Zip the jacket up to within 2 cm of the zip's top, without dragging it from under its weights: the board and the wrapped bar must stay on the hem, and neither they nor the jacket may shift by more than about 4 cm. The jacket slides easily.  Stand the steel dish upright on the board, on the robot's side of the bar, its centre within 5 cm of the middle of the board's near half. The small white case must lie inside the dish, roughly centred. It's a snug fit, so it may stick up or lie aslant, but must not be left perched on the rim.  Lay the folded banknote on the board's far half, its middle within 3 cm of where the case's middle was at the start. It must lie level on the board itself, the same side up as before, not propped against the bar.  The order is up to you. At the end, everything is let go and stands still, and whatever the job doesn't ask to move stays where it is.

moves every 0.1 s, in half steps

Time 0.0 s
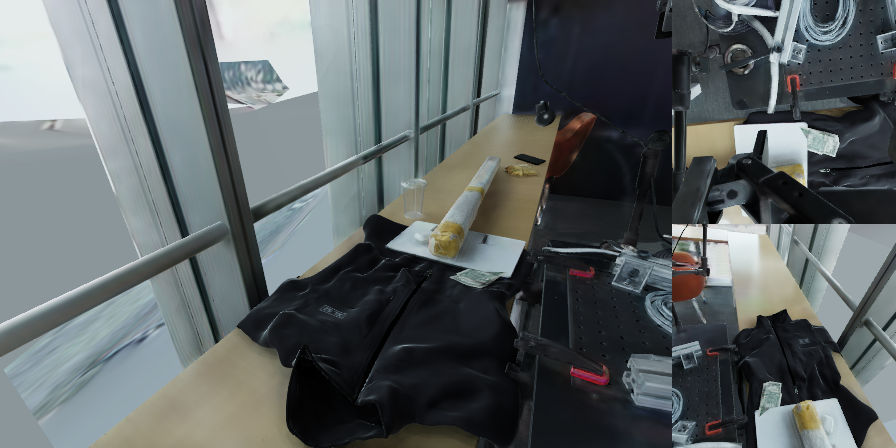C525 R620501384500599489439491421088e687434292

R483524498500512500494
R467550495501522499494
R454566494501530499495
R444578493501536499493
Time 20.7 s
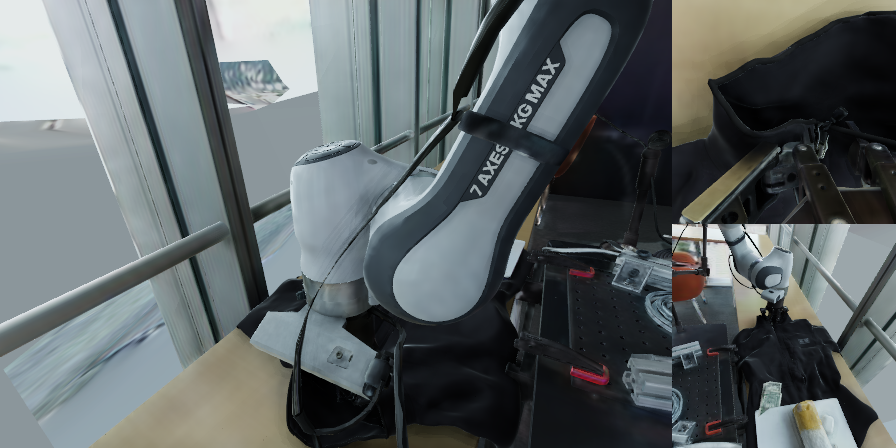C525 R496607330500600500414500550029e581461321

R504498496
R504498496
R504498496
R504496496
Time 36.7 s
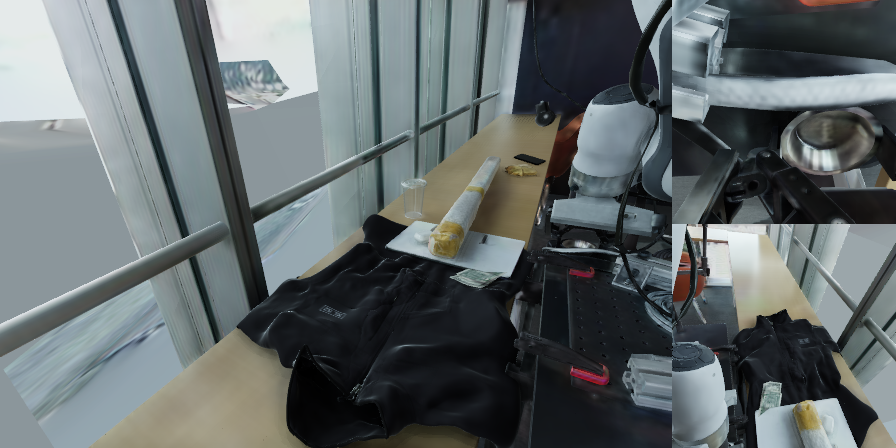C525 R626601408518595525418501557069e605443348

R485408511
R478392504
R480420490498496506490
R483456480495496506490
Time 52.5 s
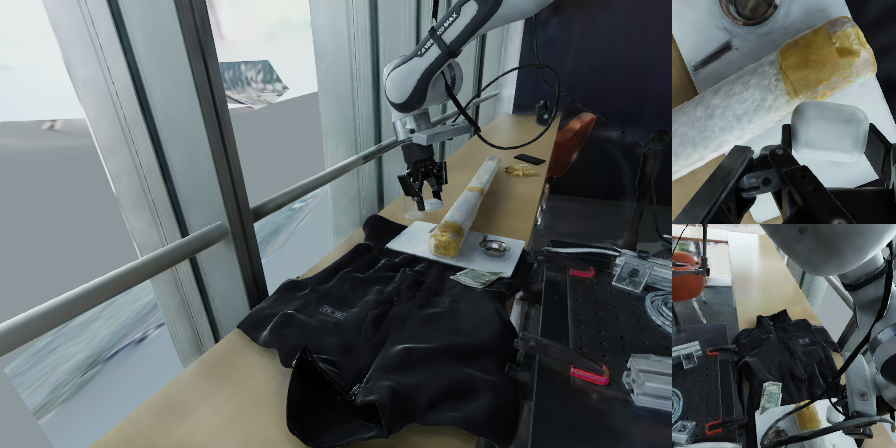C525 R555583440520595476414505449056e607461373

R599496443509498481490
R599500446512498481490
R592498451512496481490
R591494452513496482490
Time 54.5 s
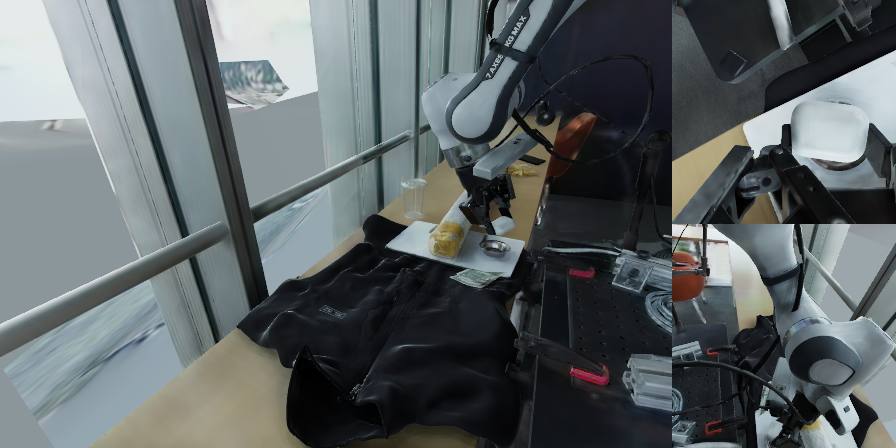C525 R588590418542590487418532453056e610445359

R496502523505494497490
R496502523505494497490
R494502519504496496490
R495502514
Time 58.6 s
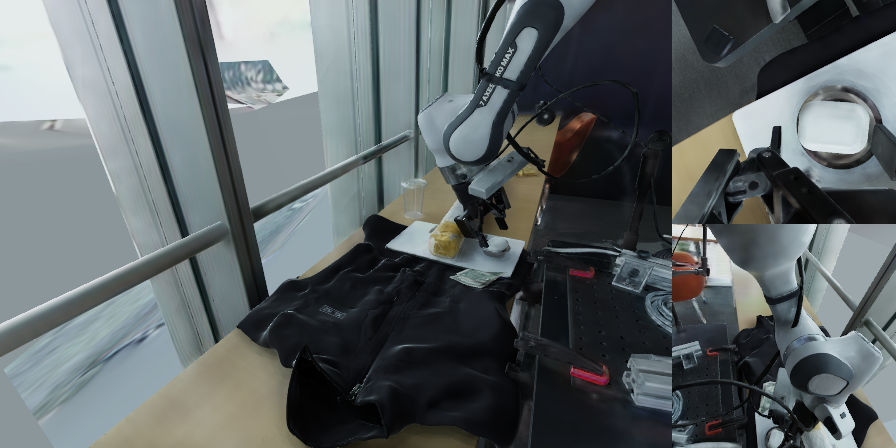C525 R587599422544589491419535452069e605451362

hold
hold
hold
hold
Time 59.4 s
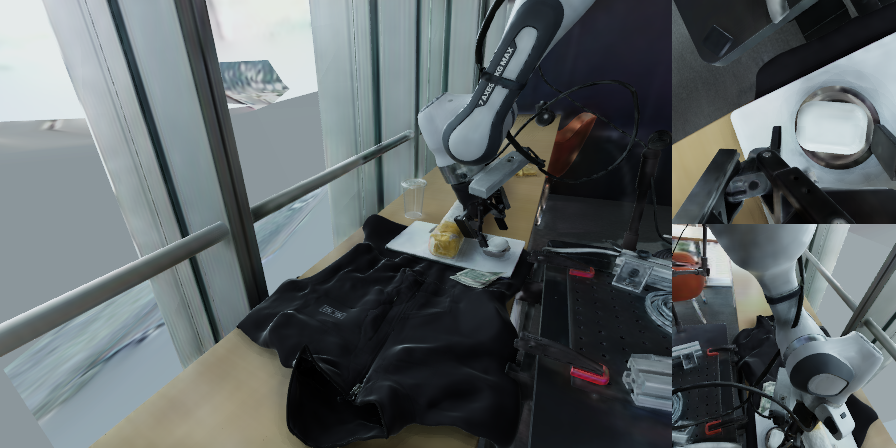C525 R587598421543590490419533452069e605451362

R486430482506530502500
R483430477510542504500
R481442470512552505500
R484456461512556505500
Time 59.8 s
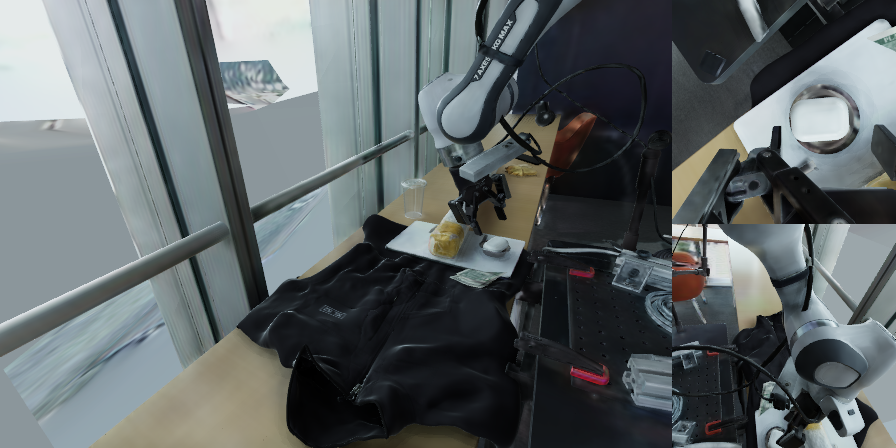C525 R583590420537592485410531469069e608446359

R485470454512556505500
R484478451513558503500
R483484450513558503504
R480488453514558505500
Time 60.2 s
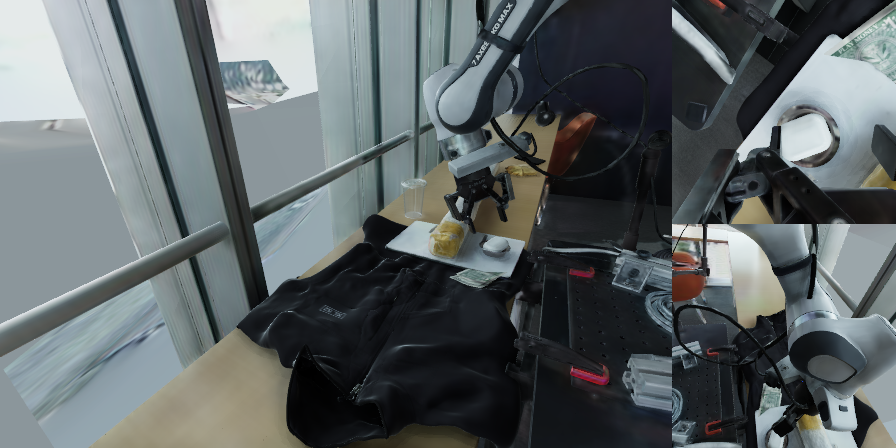C525 R579588415530593479404529496071e609444357

R479494454514558505506
R478498456516558506500
R476502455516558506500
R475502453516558506500
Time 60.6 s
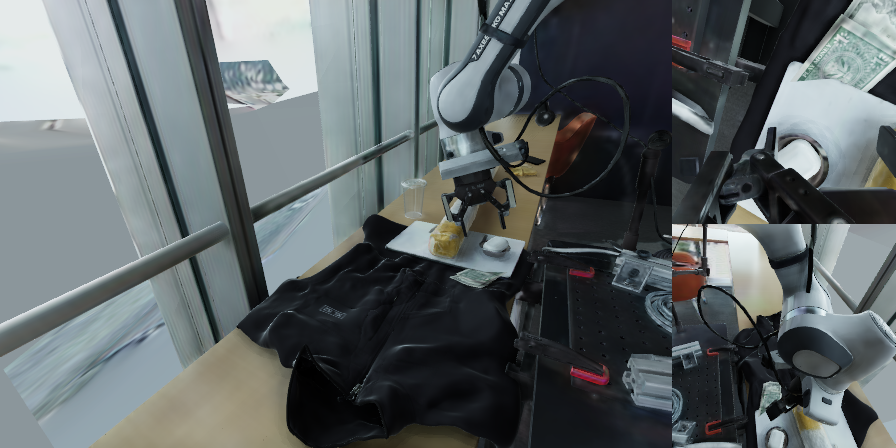C525 R574589409520595477406526524075e610442354

R473502452516558506500
R473502452515558508500
R476502452515558508506
R476502452515560508506
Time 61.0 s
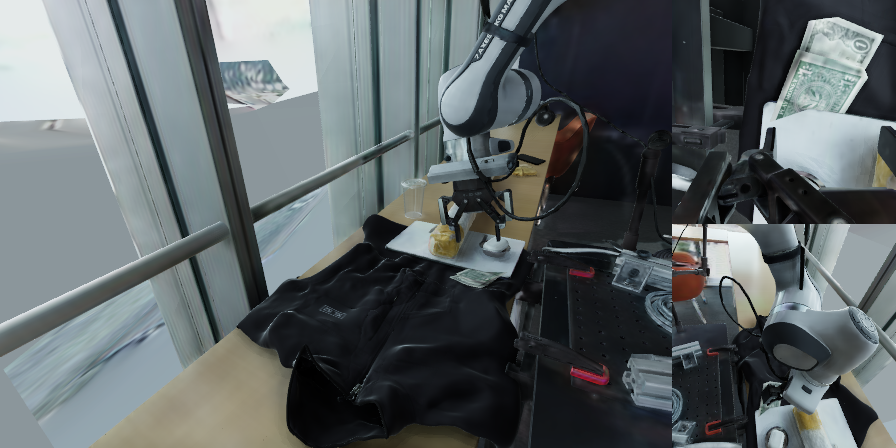C525 R569591403510597478416520550079e609441352

R477502453514560505507
R476502452514560505500
R479510454513554506500
R482518457513552506500
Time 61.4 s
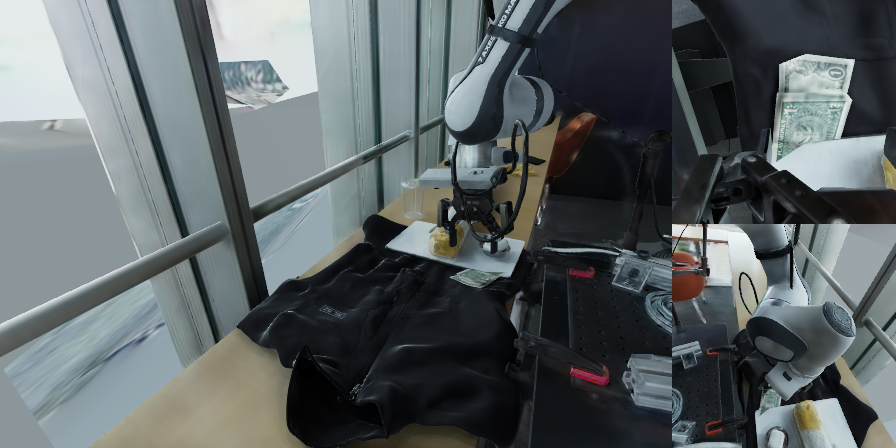C525 R564594398501598482432514572083e609440349

R492534466510536504500
R501544474507522501500
R505550486504514498500
R504542493504510498500
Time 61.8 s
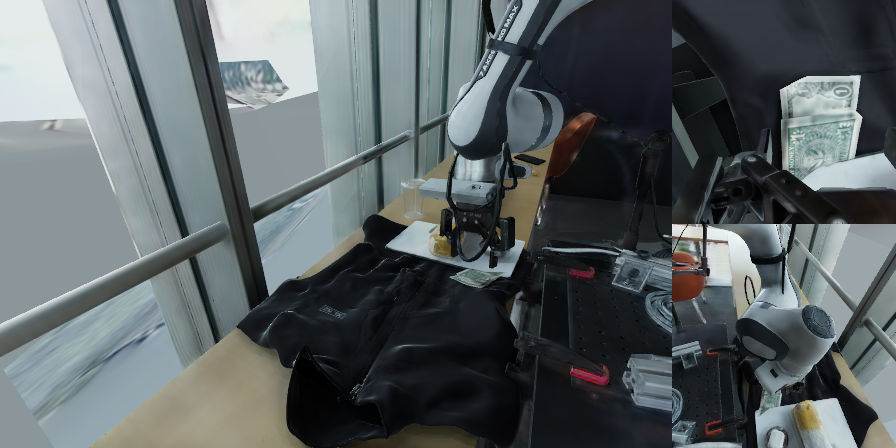C525 R563599394498599484440512579083e606441348

R504540496503506500500
R501536499
R500534500
R499530501
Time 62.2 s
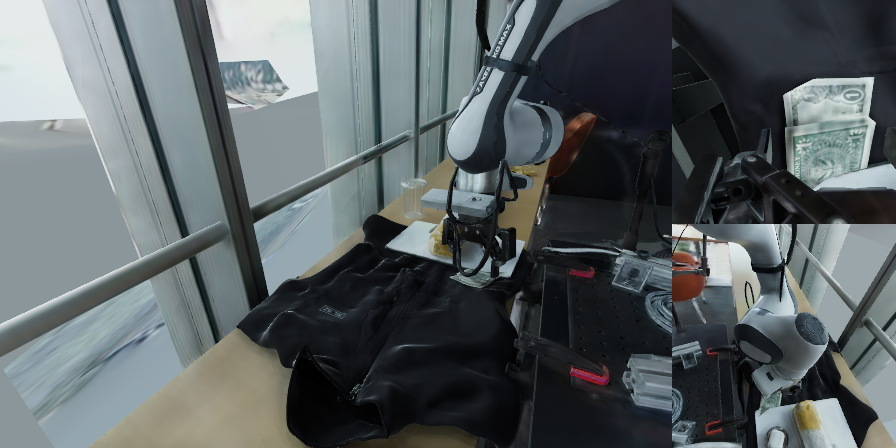C525 R564603393498599484441512580083e604444350

R496526504
R496524504
R495524503
R495526503
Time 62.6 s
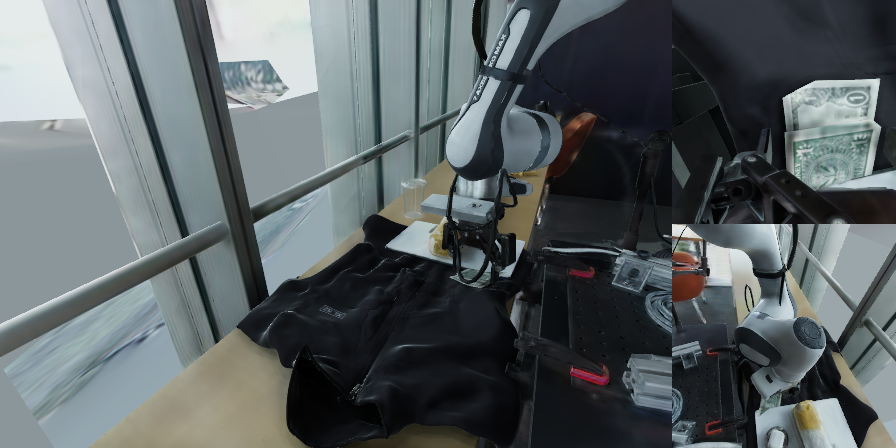C525 R564606393498599484441512580083e603445351

R495524503
R496518504
R496514504
R496508504
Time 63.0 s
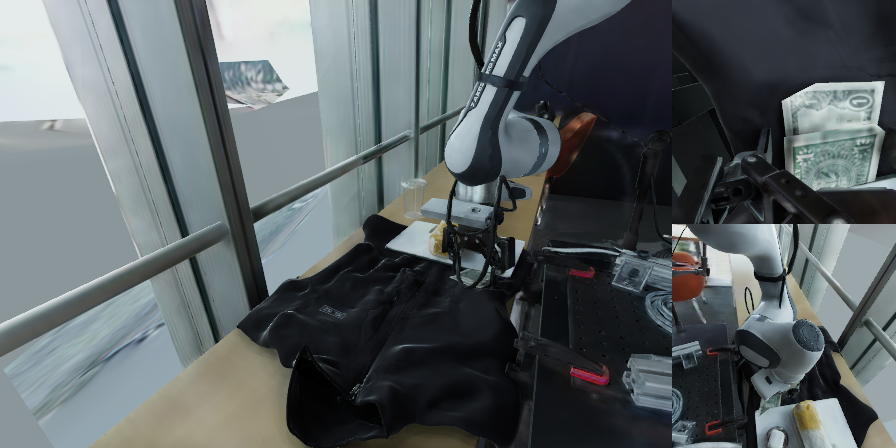C525 R564608393498599484441512580083e602447351

R496506504
R496506504
R497506503
R499506501
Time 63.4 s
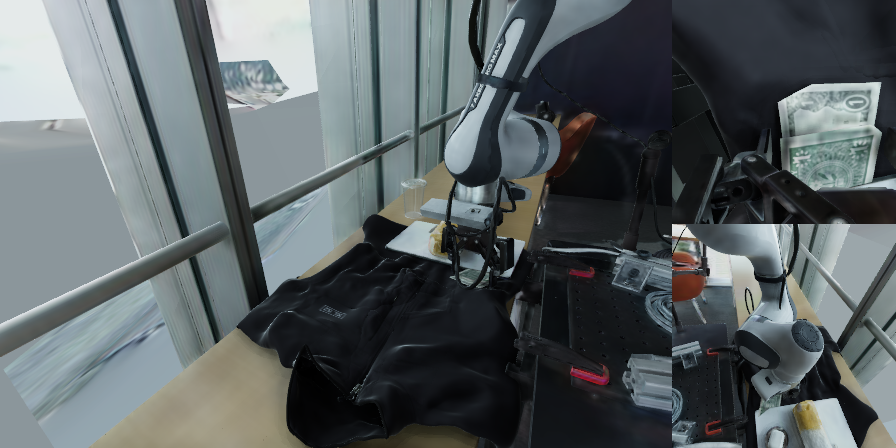C525 R564608393498599485442511580083e602447352

R499504501
hold
hold
hold
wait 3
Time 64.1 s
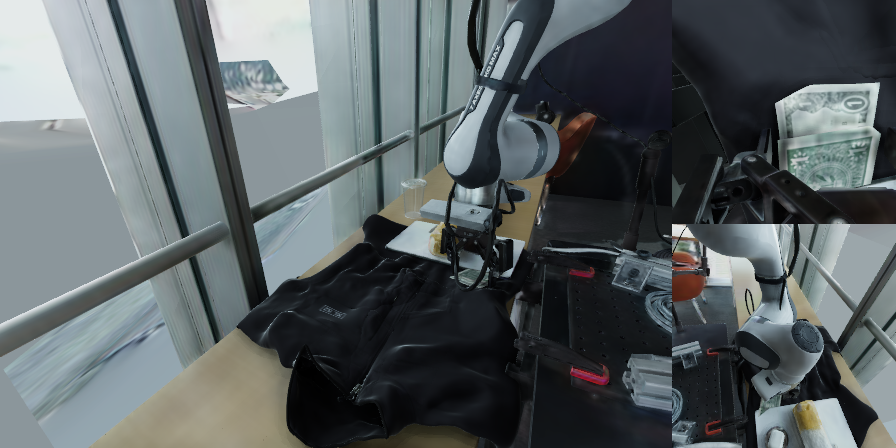C525 R563609393497599485442511580083e602447352

R501498499500500500460
R501498499500500500460
R501498499500500500460
R501498499500500500466
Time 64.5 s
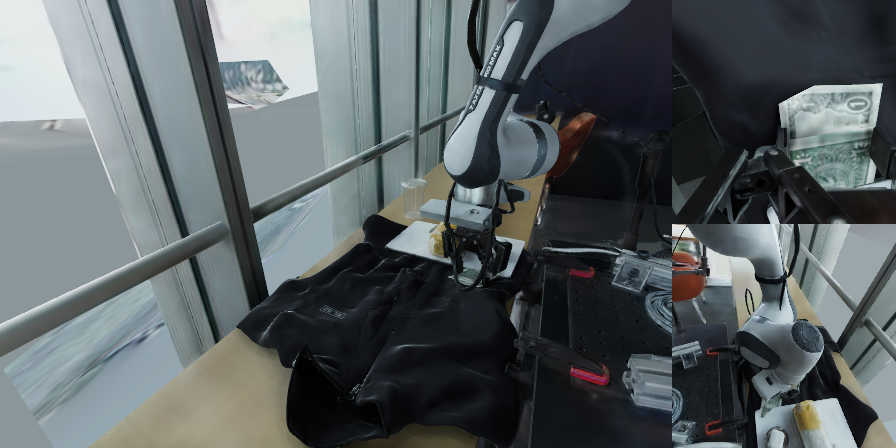C525 R563608394497599486442510581061e602447352

R503500497499500499475
R504500496499500499476
R504500496499500499476
R504500496499500499476
R504500496
R504500496
R504500496
R504500496
R500468492
R496434486
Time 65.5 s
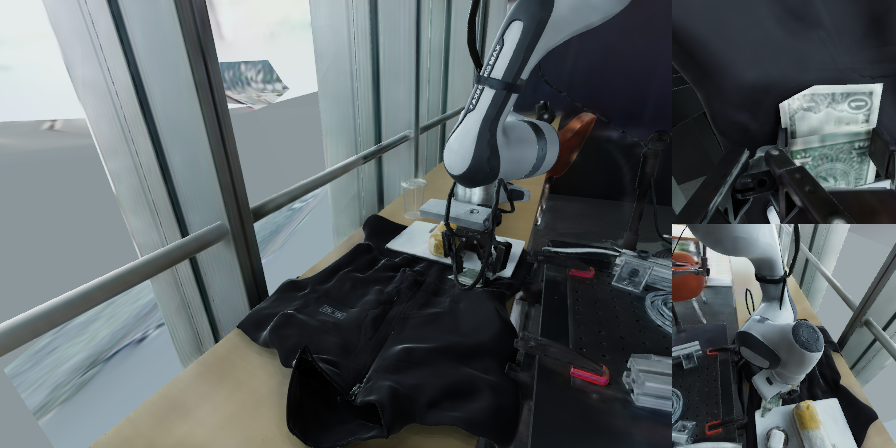C525 R563608393497599485442511580060e602446352

R484396491
R473362500
R459360531504496498490
R454372558504490496490
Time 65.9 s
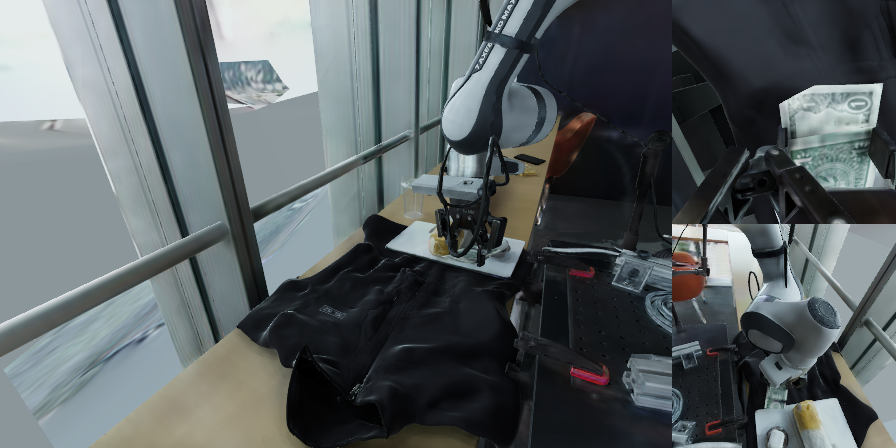C525 R559593395498599484439512579060e607440346

R455412581505486494490
R457452596505484494490
R461482601505482491490
R461502604506478490490
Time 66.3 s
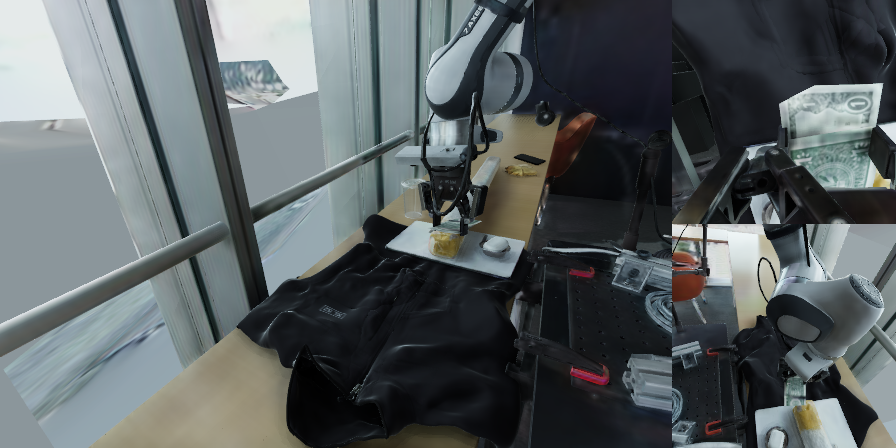C525 R553583405500599485434511574060e608439346

R460512611505474488490
R458514613505474488490
R457512617506474490490
R456510619506474490490
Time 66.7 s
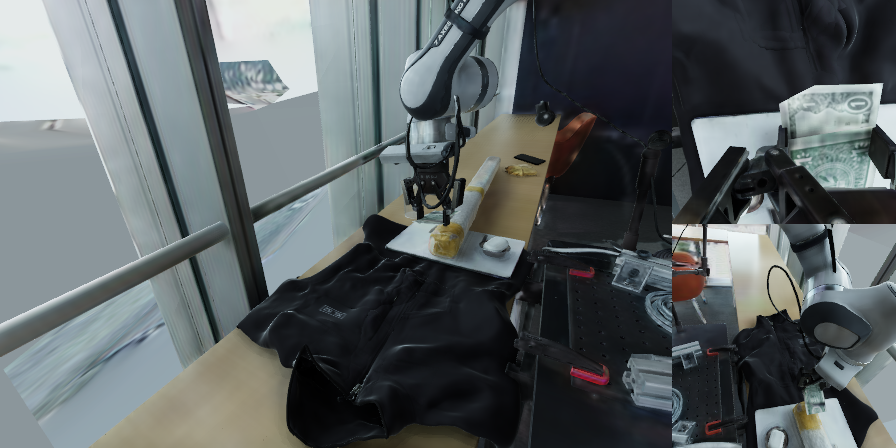C525 R548584418505599486426513566060e602447352

R457508617506474490490
R459516616506472490490
R461526616506472490490
R466530604506474490490
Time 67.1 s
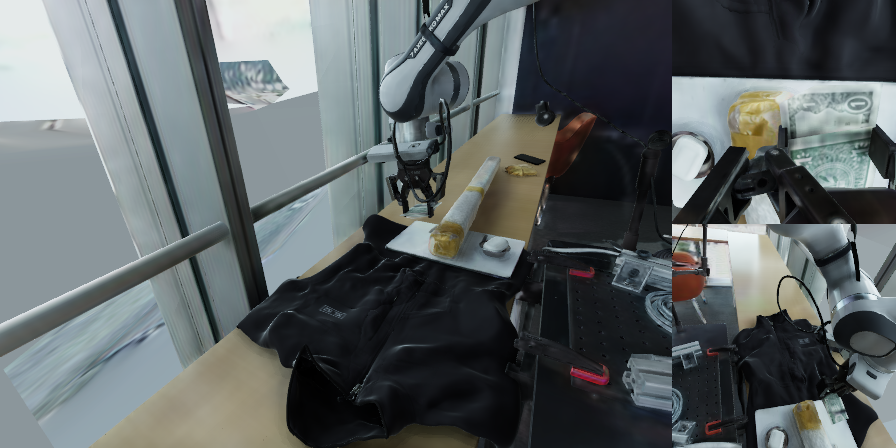C525 R543585432509599488419514557060e597456358

R479554581505482491490
R491568559505488494490
R497558540505492494490
R500556527504494496490
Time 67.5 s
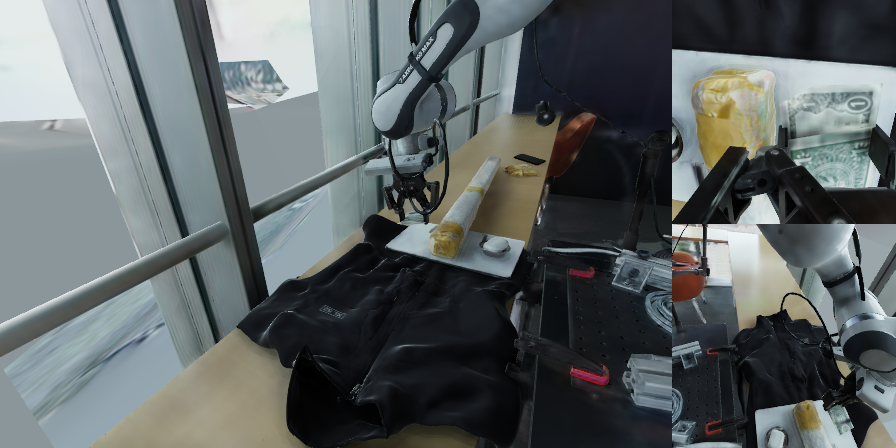C525 R543593438513598488417517553060e593465362

R496548523506496500490
R496542520507496501490
R494538522506496502490
R491526519506498502490
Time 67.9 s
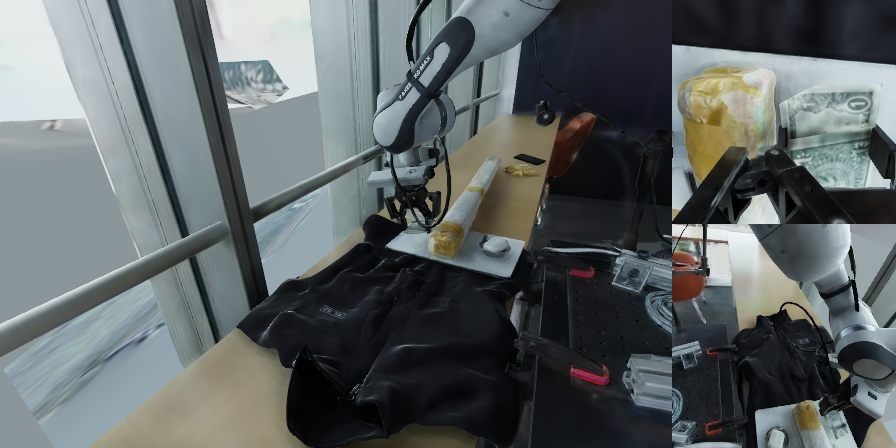C525 R545600438515598489417519552060e592468363

R488524519504498504490
R486520519504498504490
R486520519506498505490
R486522519506498505490
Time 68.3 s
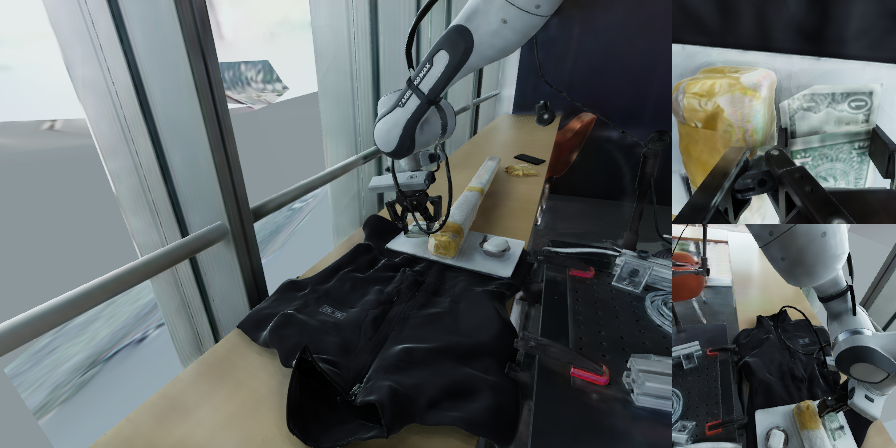C525 R545602438515598489417519552060e591470363

R485524516506498505490
R487524515503498505490
R487520515503498505490
R487514515503498505490
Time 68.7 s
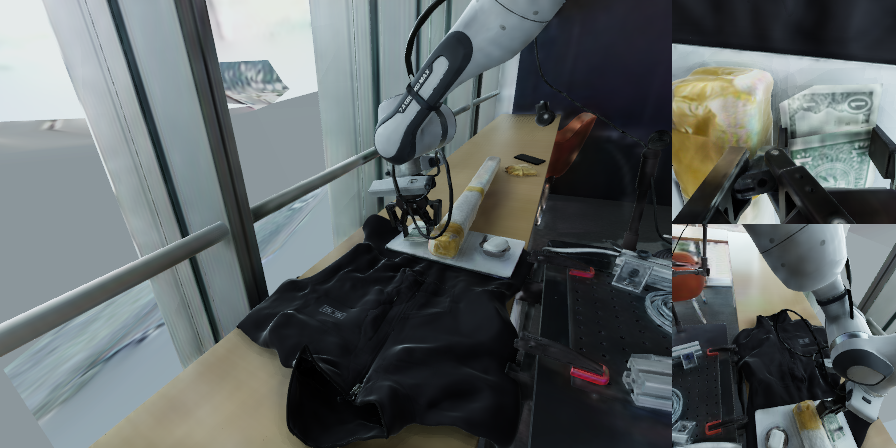C525 R545604438515598490416518552060e591471364

R487510515
R487508515
R485508514
R485508514
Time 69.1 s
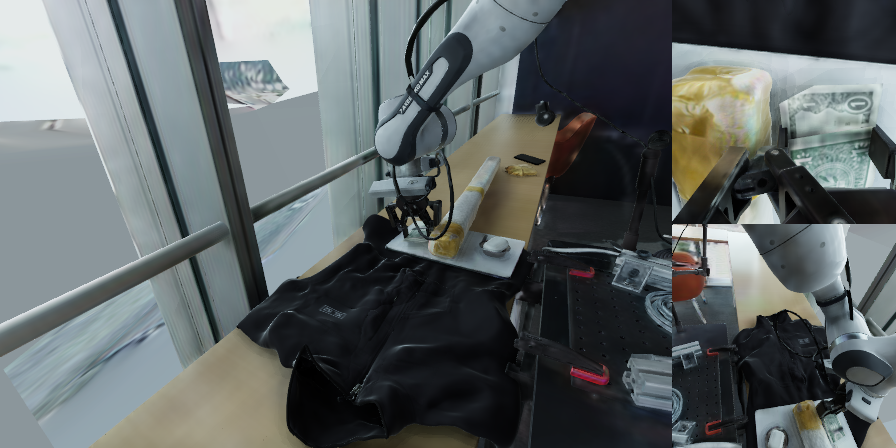C525 R545605438515598490416518551060e591471364

R485506514
R489504512
R493502507
R495500503
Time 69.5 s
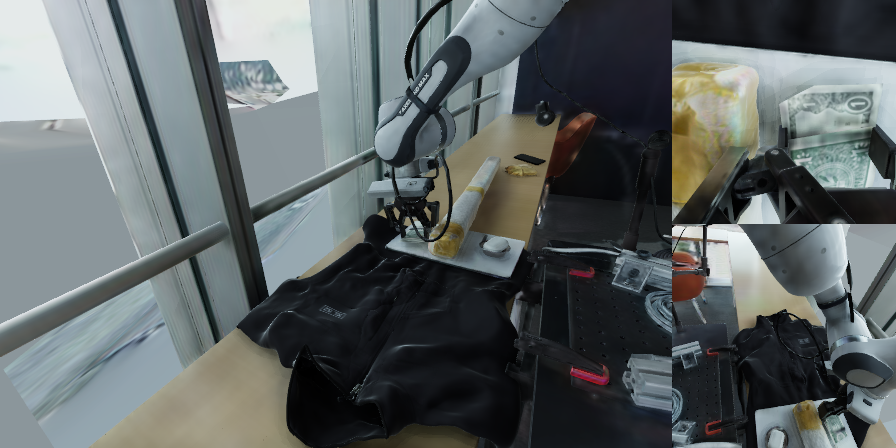C525 R544606440513599491416516551060e591472365

hold
hold
hold
hold
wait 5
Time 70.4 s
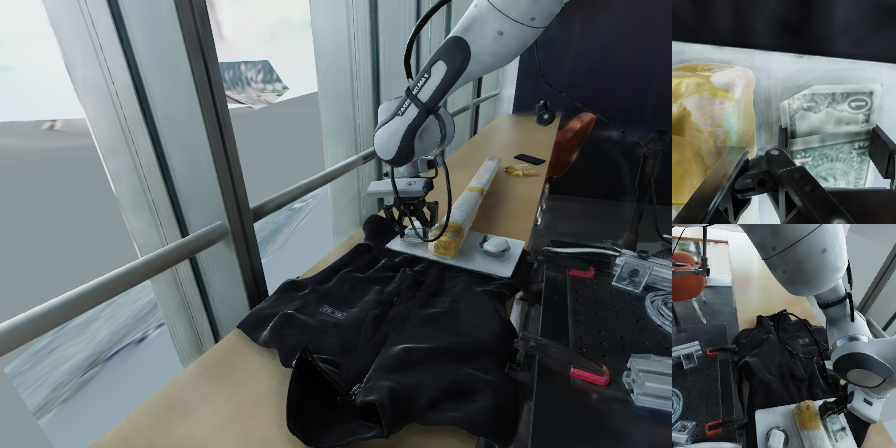C525 R543606440513599491416515551060e591472365

R504500498500502500514
R504500498500502500508
R504500498500502500508
R504500498
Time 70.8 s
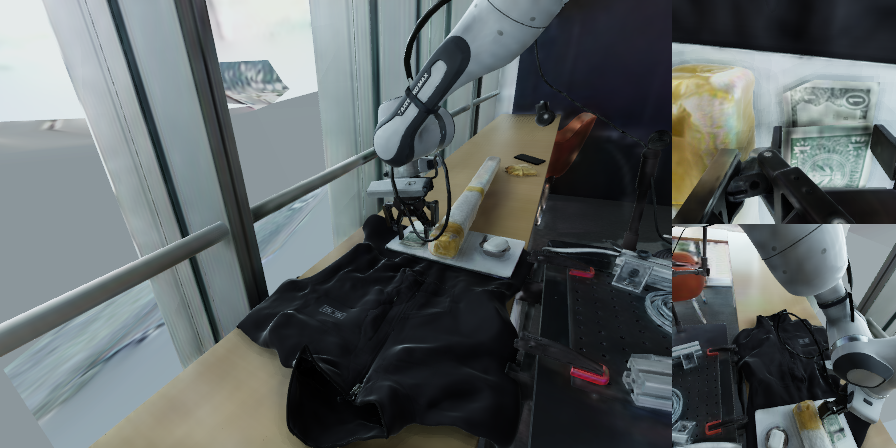C525 R543606440513599491416515552068e591472365

hold
R504498498
hold
hold
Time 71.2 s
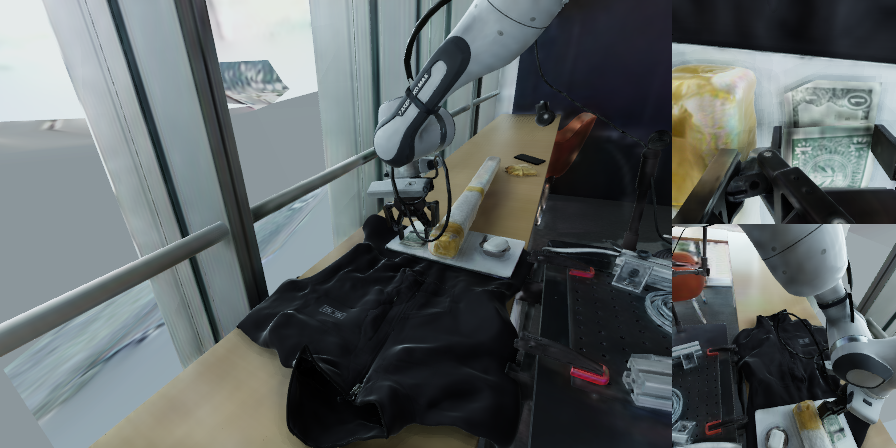C525 R544606440513599491416516552068e591472365

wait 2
R496462502
R490428505
R483388498504500504500
R478360486506500508500
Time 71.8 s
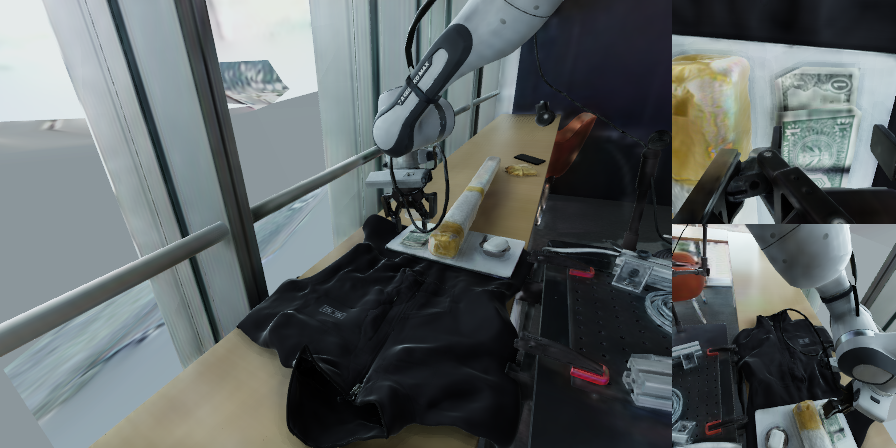C525 R542601442511599493416513552068e592470364

R477344463509500516500
R477338445511500521500
R490384448509500516500
R503430454505500510500
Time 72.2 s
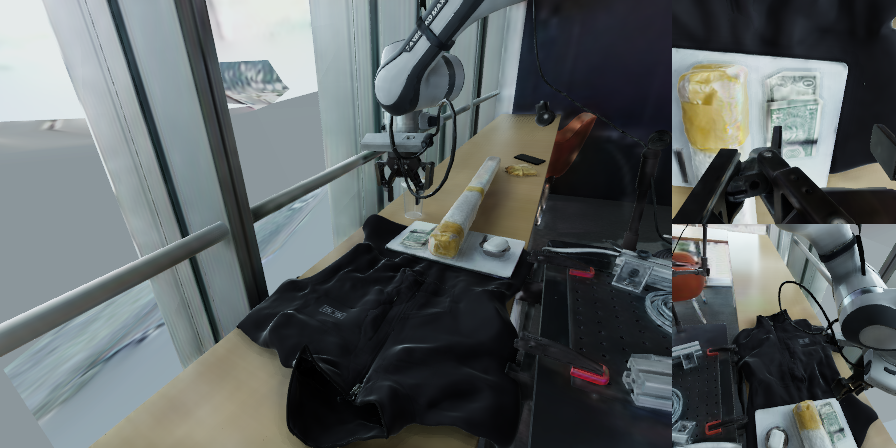C525 R536578439501600499415501552068e597454356

R512472468
R513498482
R508504491
R502500494
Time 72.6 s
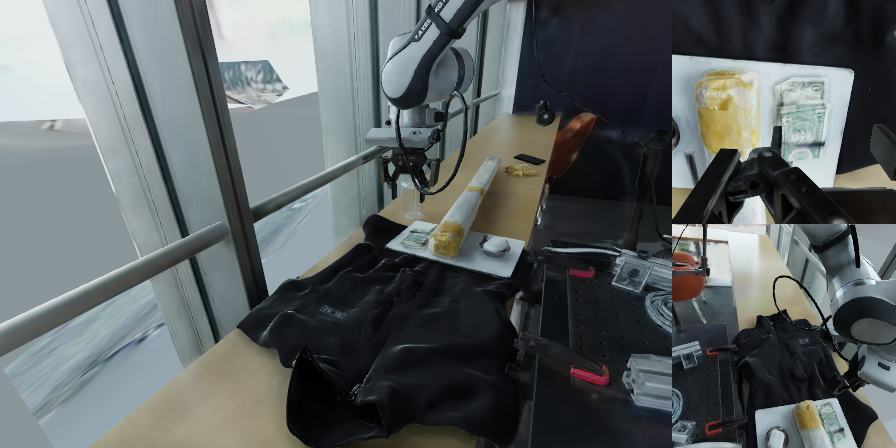C525 R538576437500600499415500552068e599451354

R498496496
R497492497
R499492499
R500494500
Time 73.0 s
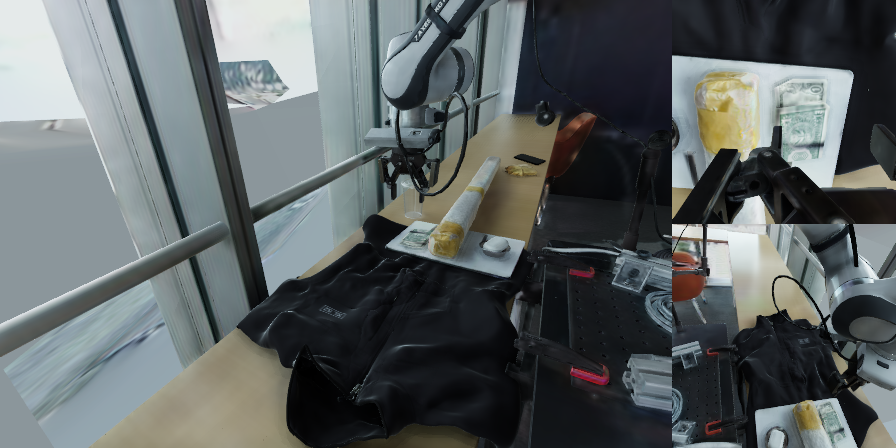C525 R537576436500600500415500552068e599450354

R501496501
hold
hold
hold
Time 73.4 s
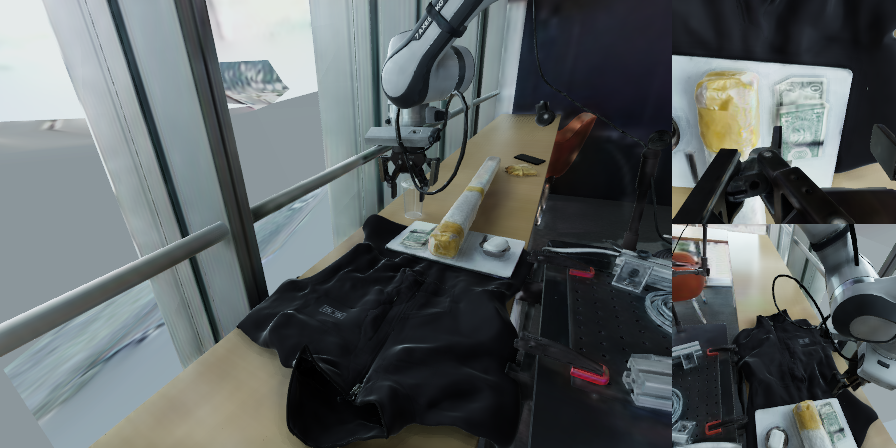C525 R538576436500600500415500552068e599450353

hold
hold
hold
hold
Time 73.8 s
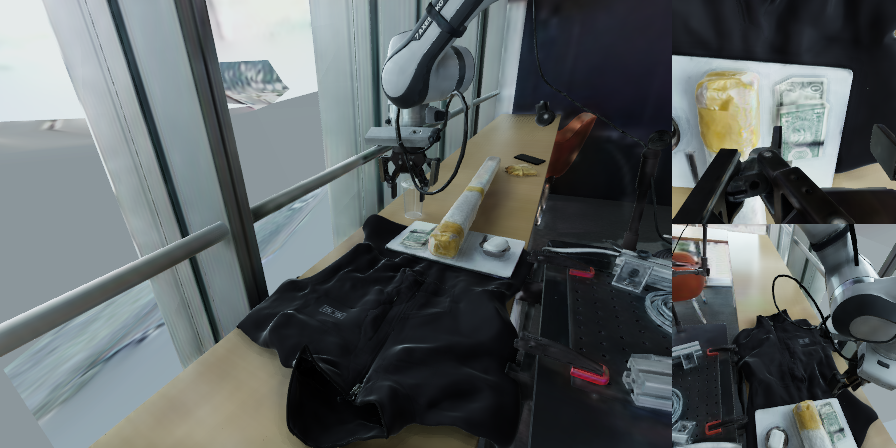C525 R538576436500600500415500552068e599450353

hold
hold
hold
hold
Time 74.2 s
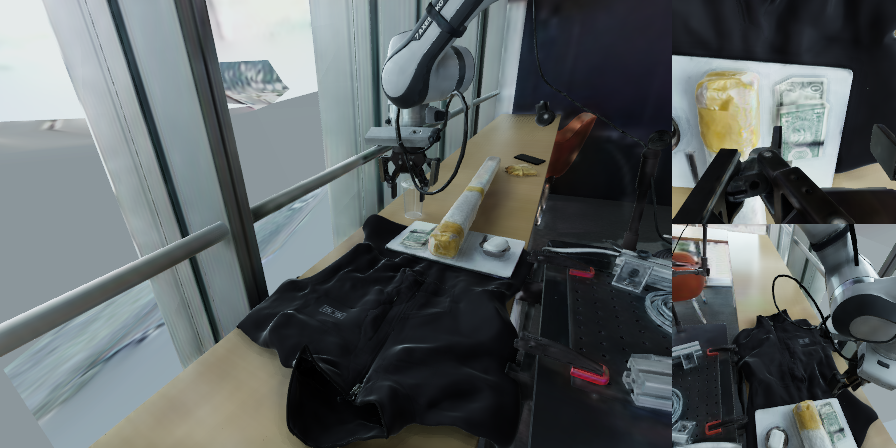C525 R538576436500600500415500552068e599450353

hold
hold
hold
hold
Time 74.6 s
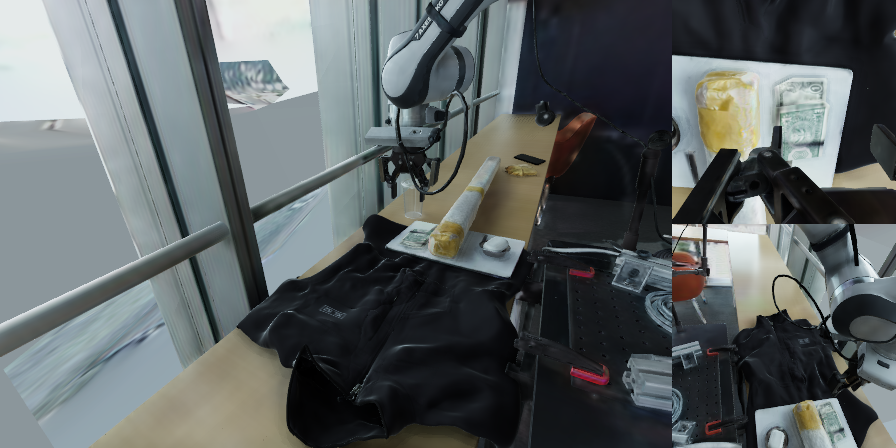C525 R538576436500600500415500552068e599450353

done
